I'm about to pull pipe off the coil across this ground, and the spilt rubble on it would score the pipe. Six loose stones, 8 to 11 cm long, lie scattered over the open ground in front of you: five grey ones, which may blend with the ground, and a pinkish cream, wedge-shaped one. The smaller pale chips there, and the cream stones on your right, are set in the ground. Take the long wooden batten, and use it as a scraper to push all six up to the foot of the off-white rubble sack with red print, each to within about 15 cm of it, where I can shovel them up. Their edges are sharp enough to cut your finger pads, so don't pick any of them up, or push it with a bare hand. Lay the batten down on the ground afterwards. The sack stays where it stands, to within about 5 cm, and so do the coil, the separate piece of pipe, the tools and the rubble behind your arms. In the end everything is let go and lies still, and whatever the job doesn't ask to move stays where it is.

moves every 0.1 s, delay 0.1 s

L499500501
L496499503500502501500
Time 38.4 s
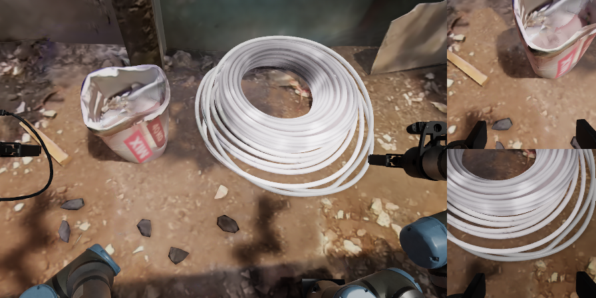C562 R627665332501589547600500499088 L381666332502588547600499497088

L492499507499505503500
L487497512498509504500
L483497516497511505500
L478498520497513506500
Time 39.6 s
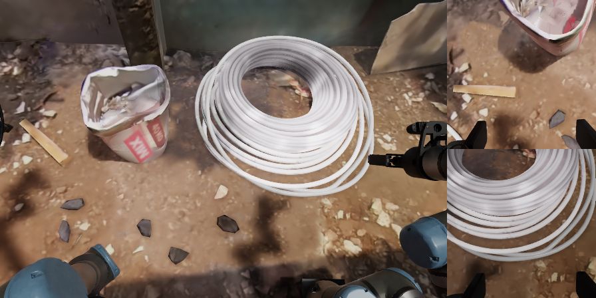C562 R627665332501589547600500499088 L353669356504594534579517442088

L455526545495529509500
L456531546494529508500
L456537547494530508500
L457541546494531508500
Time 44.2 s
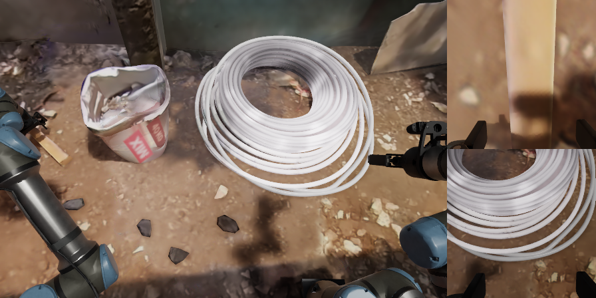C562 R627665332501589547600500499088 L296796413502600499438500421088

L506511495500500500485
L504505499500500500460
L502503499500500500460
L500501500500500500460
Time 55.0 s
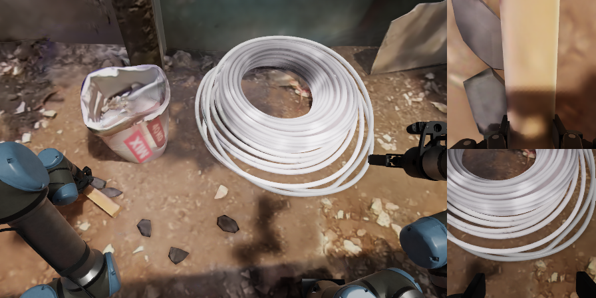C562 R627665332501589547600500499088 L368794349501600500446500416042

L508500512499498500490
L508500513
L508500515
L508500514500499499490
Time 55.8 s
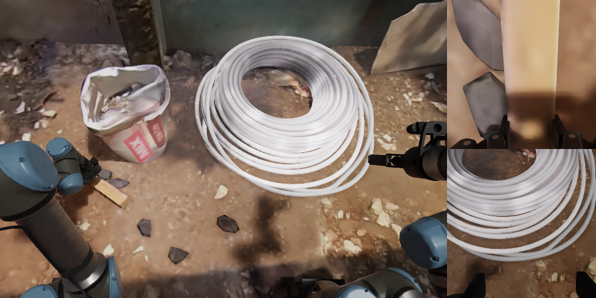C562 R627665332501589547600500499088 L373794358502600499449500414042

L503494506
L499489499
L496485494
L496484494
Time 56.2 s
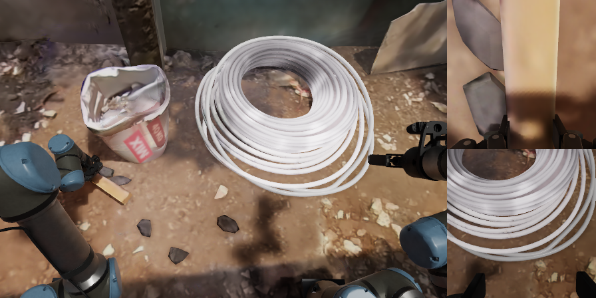C562 R627665332501589547600500499088 L374791360502600499449500414042

L495484494
L495484494
L496485493
L496485493
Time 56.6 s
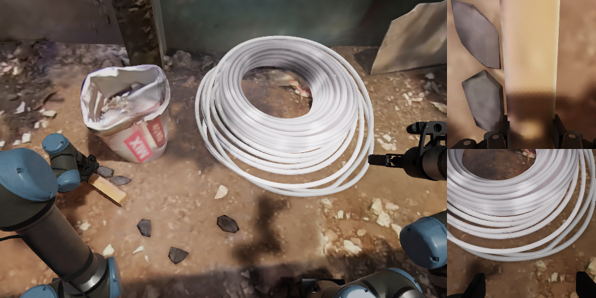C562 R627665332501589547600500499088 L373786358502600499449500414042

L497489496
L498494498
hold
hold
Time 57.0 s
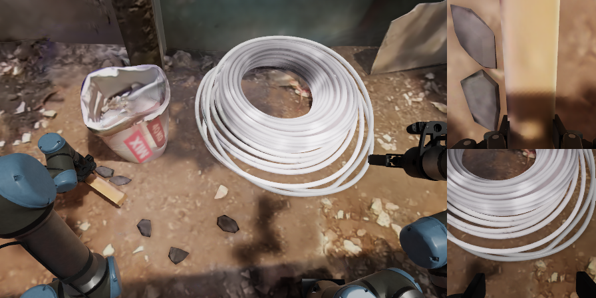C562 R627665332501589547600500499088 L372783356502600499449500414042

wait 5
L502500500
L508498500500498500490
L516494498500497500490
L525490496500495500490
L533488494499494500490
L540486492499491500490
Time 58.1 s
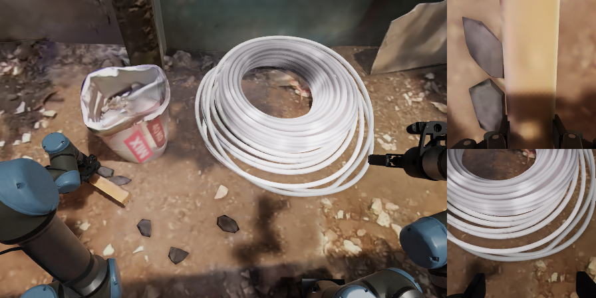C562 R627665332501589547600500499088 L378780355502600499453500412042

L546484489499490500490
L551482485500489501490
L555480481500489501490
L557480476500488501490
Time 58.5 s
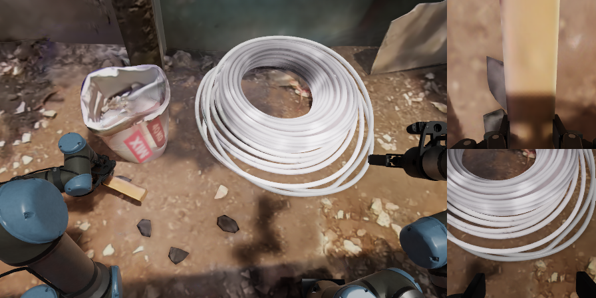C562 R627665332501589547600500499088 L396774351502600498465499406042

L558479471499487500490
L558480467499486501490
L557480463500485501490
L555481459500485501490
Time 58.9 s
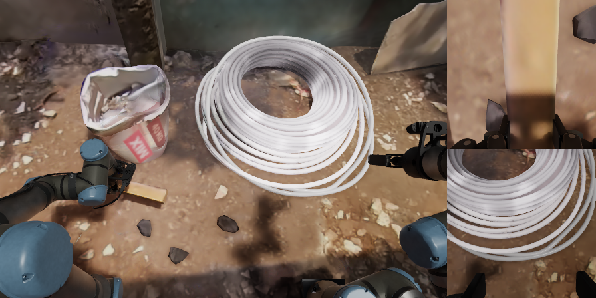C562 R627665332501589547600500499088 L417767341501600498481498402042

L552482455500485501490
L549483452500485501490
L544485450500485501490
L539486449500486501490
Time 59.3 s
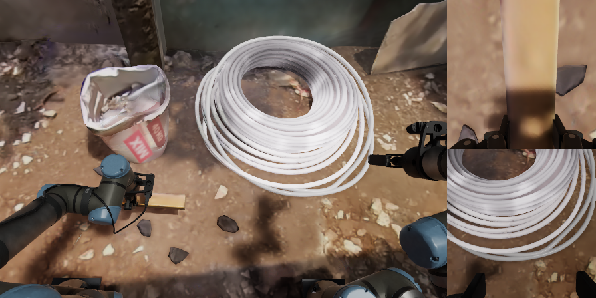C562 R627665332501589547600500499088 L436760325501600498501498400042

L534487450500486501490
L529488450501487501490
L524490453501488501490
L520492455501489501490
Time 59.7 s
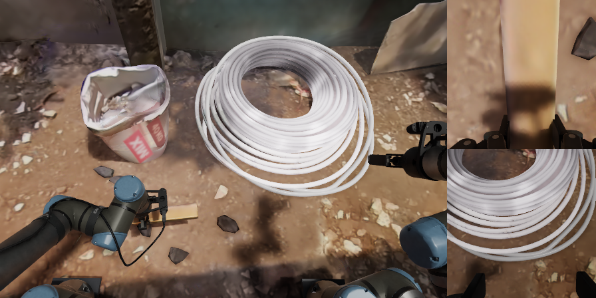C562 R627665332501589547600500499088 L448756307500600499518499402042

L516494460501490501490
L512495464501491501490
L509496469500492501490
L506496475500493500490
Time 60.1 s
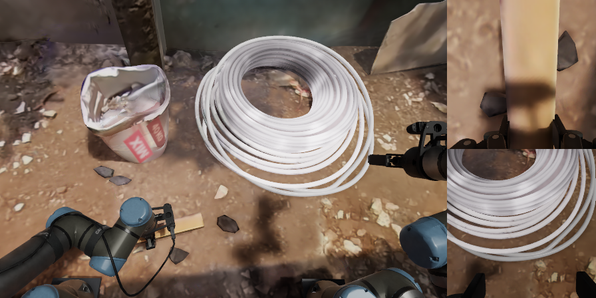C562 R627665332501589547600500499088 L454753293499600500530500405042

L504498481500495500490
L503499489
L502500495
hold
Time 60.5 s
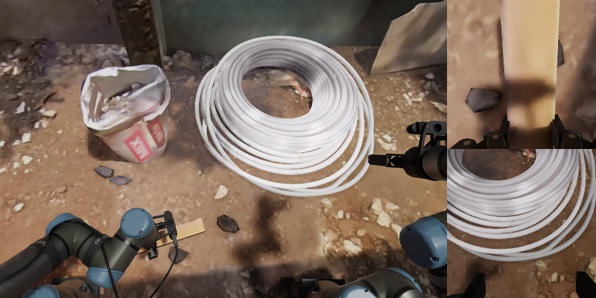C562 R627665332501589547600500499088 L456752286499600499536500407042

hold
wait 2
L505506495500499500490
L516521482500497500490
L529540462500495501490
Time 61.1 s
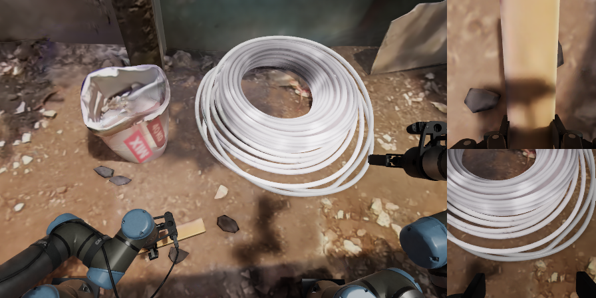C562 R627665332501589547600500499088 L457754285499600500536500407042

L534553443499494501490
L529556433499494501490
L518549436499494501490
L509533454500496501490
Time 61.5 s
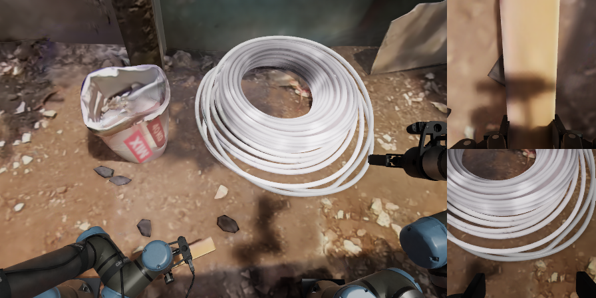C562 R627665332501589547600500499088 L468771266498600499543500410042

L503515479
L500504494
hold
hold
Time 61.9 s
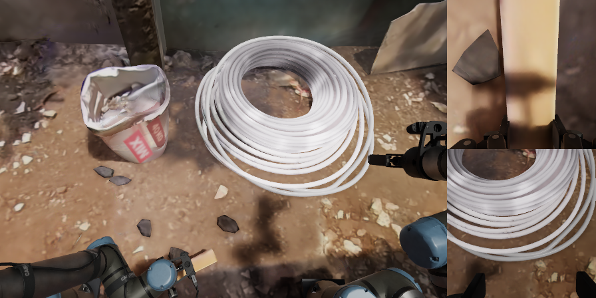C562 R627665332501589547600500499088 L470777257497600499545500411042

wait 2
L500506500
L500512500
L500517500
L499517500
L499517500
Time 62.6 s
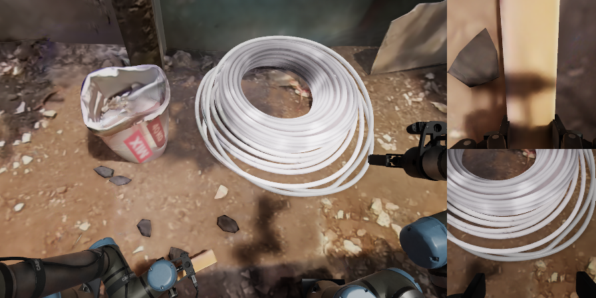C562 R627665332501589547600500499088 L470781257497600499545500411042

L499517500
L500517500
L500515500
L496510505500499500490
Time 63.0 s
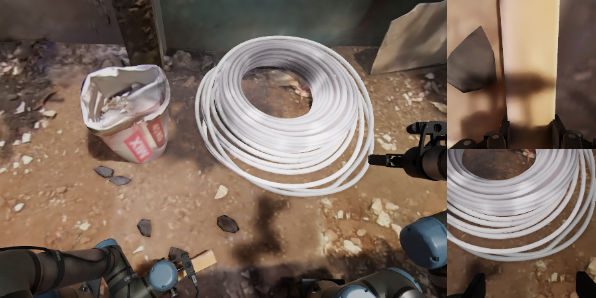C562 R627665332501589547600500499088 L470787258497600499545500411042

L493505510500498500490
L491502514500497500490
L492501514499497500490
L492501514499497500490
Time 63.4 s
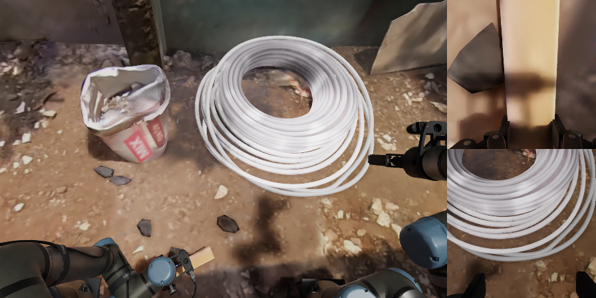C562 R627665332501589547600500499088 L468789261498600499548500412042

L492501514500497500490
L492501514500497500490
L495501510
L494501509
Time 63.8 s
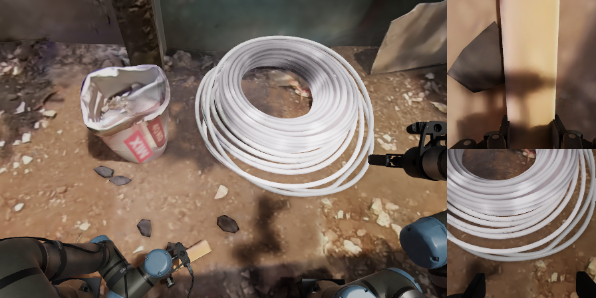C562 R627665332501589547600500499088 L465789266498600499551500414042

L493502510500499500490
L491501514500498500490
L491501514
L491501514500498500490
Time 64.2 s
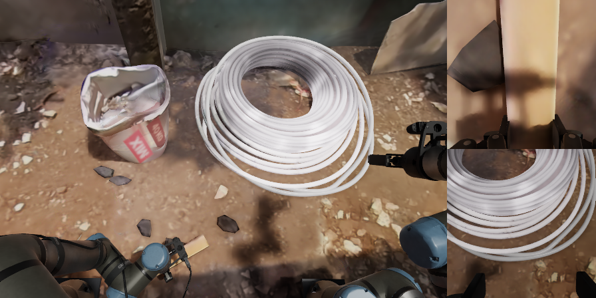C562 R627665332501589547600500499088 L463790270498600499552500415042

L491501514
L491501514500498500490
L493501509
L493501510
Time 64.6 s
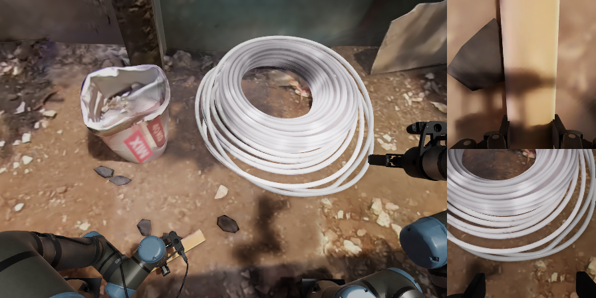C562 R627665332501589547600500499088 L460790275498600499554500416042

L493501511
L491501514
L491501513500499500490
L490501513
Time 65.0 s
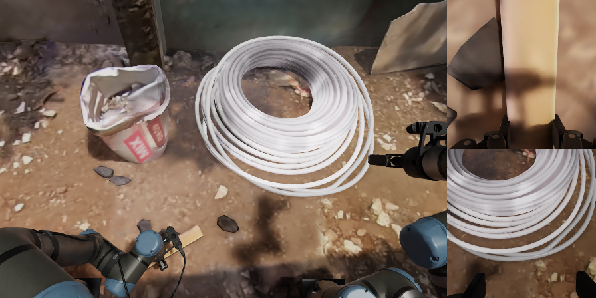C562 R627665332501589547600500499088 L457790279498600499554500416042

L490502513
L491502514
L493501510
L493500511
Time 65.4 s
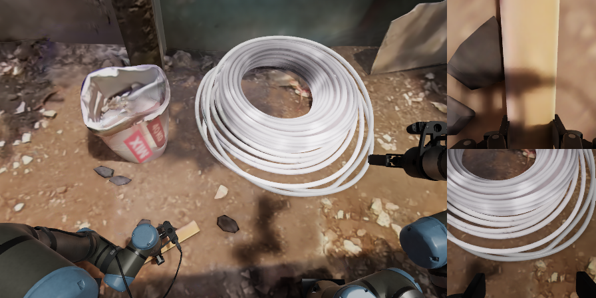C562 R627665332501589547600500499088 L454790284498600499555500416042

L492501512501500499490
L491501514
L491501514
L491501513500501500490
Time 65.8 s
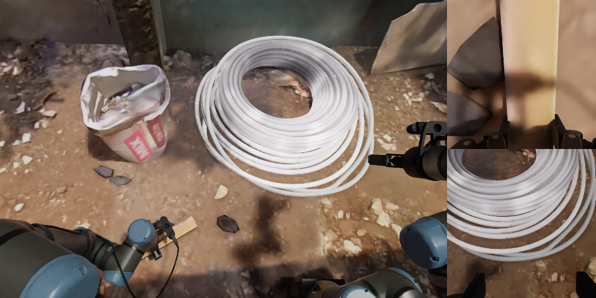C562 R627665332501589547600500499088 L451790288499600500555500416042

L491501514
L492501514
L493501512500501500490
L493501512
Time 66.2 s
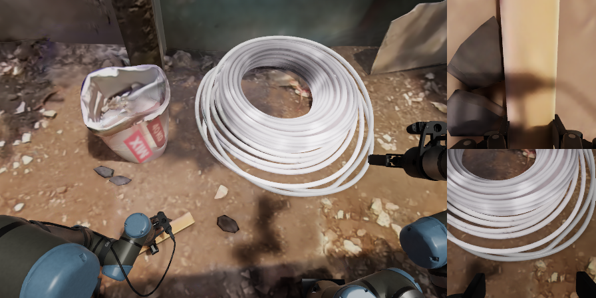C562 R627665332501589547600500499088 L448791293499600500554500416042

L492501513500502500490
L492500515
L492501514500503500490
L492501515
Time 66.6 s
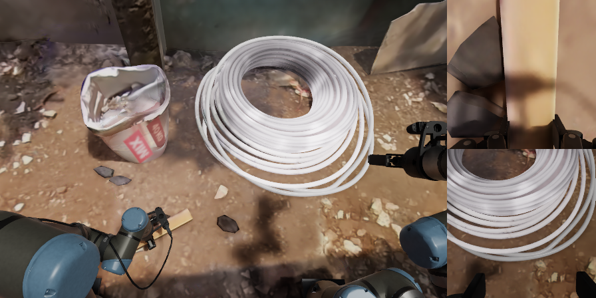C562 R627665332501589547600500499088 L445791298499600500552500415042

L491501515500503499490
L491501515
L493501512
L494501513500502500490
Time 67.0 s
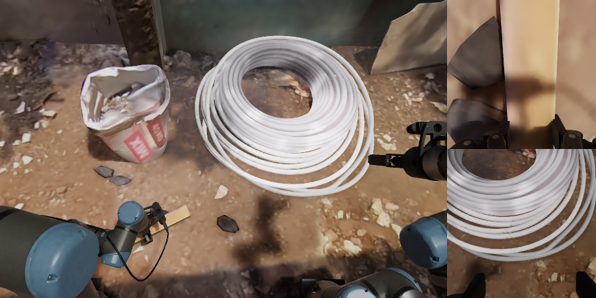C562 R627665332501589547600500499088 L442791303500600500550500413042

L493501514
L492501515500503500490
L492501514500503500490
L493501515500504500490
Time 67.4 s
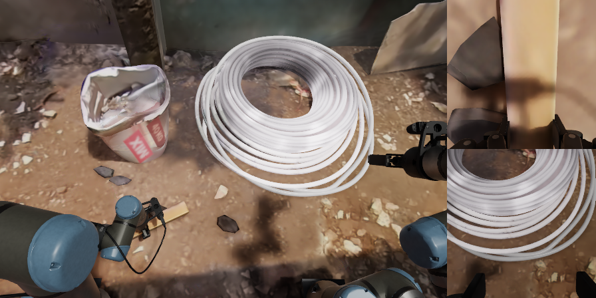C562 R627665332501589547600500499088 L439791307500600501547500412042

L493501515500503500490
L492501515500503499490
L493501513
L493501514500503499490
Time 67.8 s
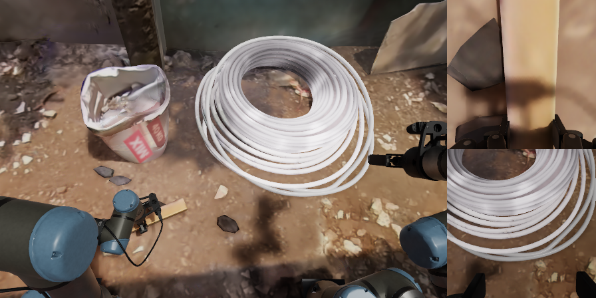C562 R627665332501589547600500499088 L436791313501600501544500410042

L494501514500504500490
L493501515500504500490
L494501515500504500490
L494501516500504500490
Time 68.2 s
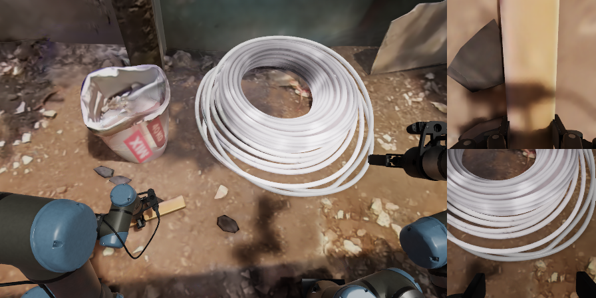C562 R627665332501589547600500499088 L434791318501600501540500408042

L494501516500504499490
L494501516500504499490
L494501514500503499490
L495501515500504500490
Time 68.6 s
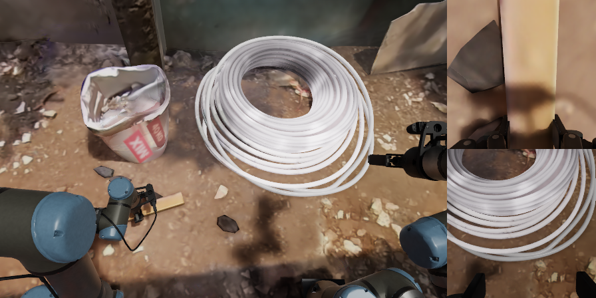C562 R627665332501589547600500499088 L432791323502600501535500406042

L495501515500504500490
L495501516500505500490
L495501516500504500490
L495501516500504500490
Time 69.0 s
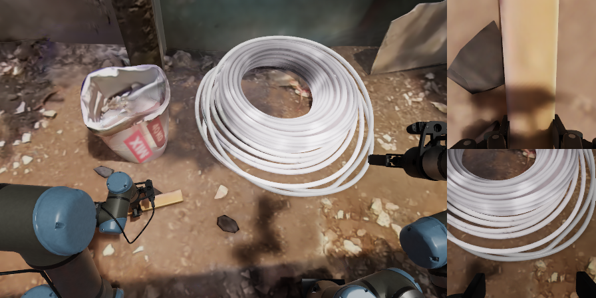C562 R627665332501589547600500499088 L430792329502600501530501405042

L495500516500504500490
L495501516499504500490
L496500516499504500490
L497501516500504500490
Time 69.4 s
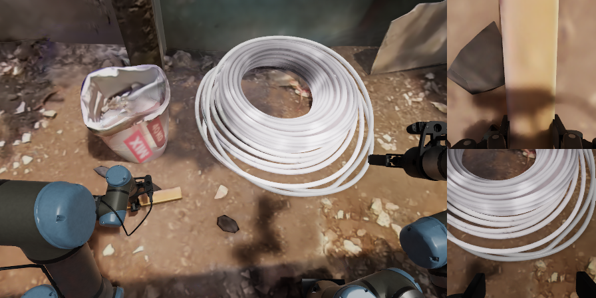C562 R627665332501589547600500499088 L428792334502600501525500403042

L497500515500505500490
L497501516500505500490
L497500517500505500490
L497501517500504500490
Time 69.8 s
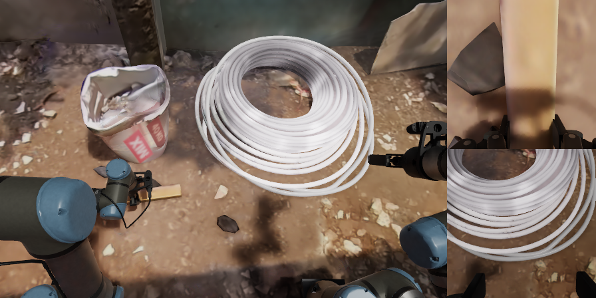C562 R627665332501589547600500499088 L427792340502600501519500402042

L497500517500504500490
L497500517500504500490
L497500516500504500490
L499495508
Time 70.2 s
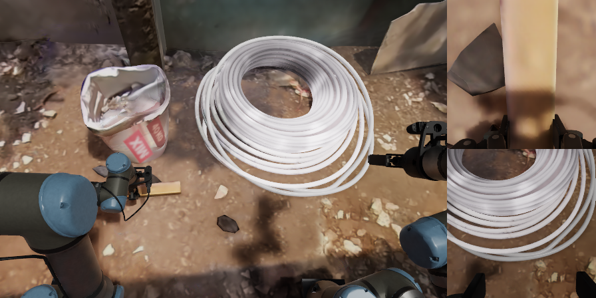C562 R627665332501589547600500499088 L426791346502600501514500401042

L500490500
L501485494
L500485494
L501484494
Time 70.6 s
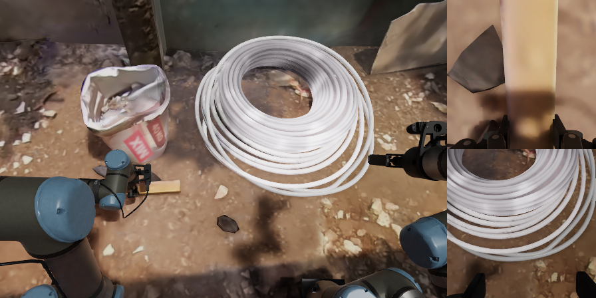C562 R627665332501589547600500499088 L426788346502600501513500401042

L501484494
L501484494
L501485493
L500489495
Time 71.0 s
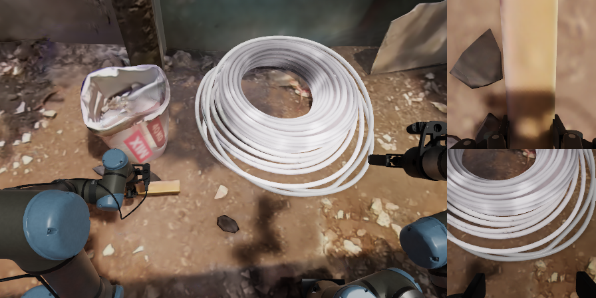C562 R627665332501589547600500499088 L426782344502600501513500401042

L500494497
hold
hold
hold
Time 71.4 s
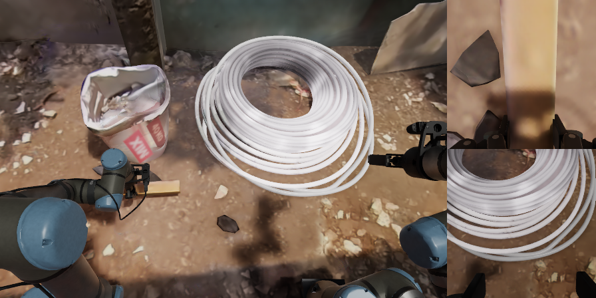C562 R627665332501589547600500499088 L426780343502600501513500401042

L502500500
L506500501500499500490
L512500503500497500490
L519500505500495500490
L525500505499494500490
L532500505499493500490
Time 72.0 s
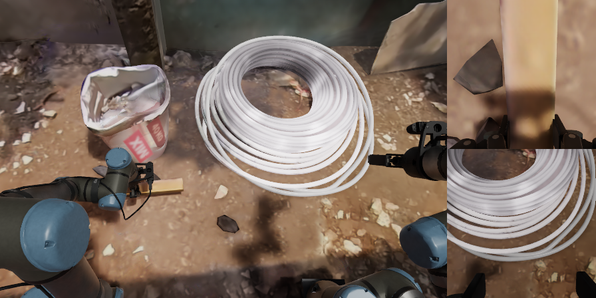C562 R627665332501589547600500499088 L431780344502600501517500401042

L538500505499491500490
L544500504500490500490
L548500502500489500490
L553500500500489500490
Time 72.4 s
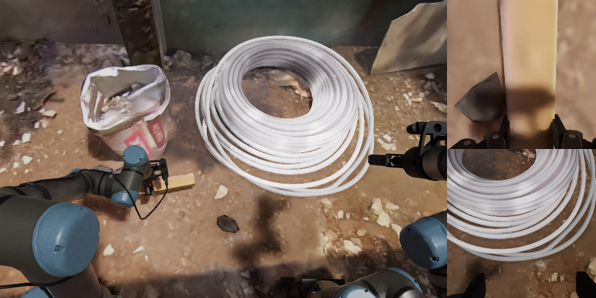C562 R627665332501589547600500499088 L445779346502600501528500404042

L558501497499487500490
L562501494499487500490
L565501490499486500490
L568500486500486500490
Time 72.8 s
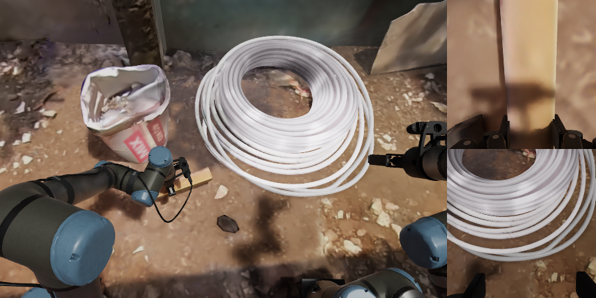C562 R627665332501589547600500499088 L466779345502600500543499410042

L569500481500485500490
L570500477500486500490
L569501472500486500490
L569501468500486500490
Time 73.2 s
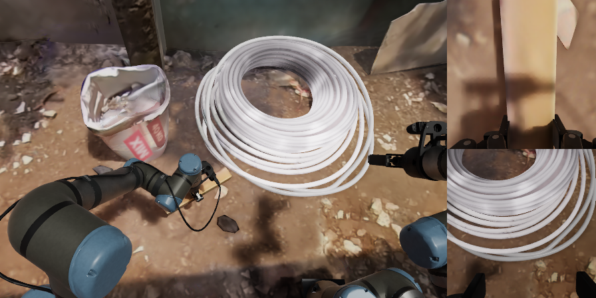C562 R627665332501589547600500499088 L491779339502600501559499419042

L566501464500486500490
L564501462500486500490
L560501459500487501490
L556501458500487501490
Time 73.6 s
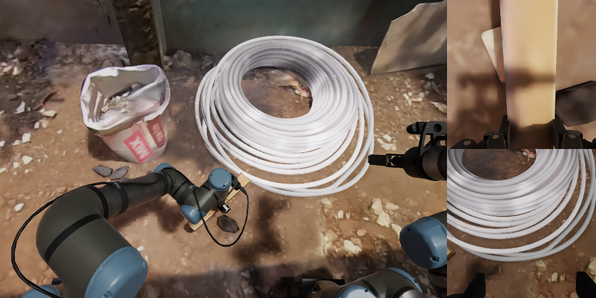C562 R627665332501589547600500499088 L515779326502600501572500431042

L551501458500488501490
L546502459500489500490
L540502461500491500490
L534501463500492500490
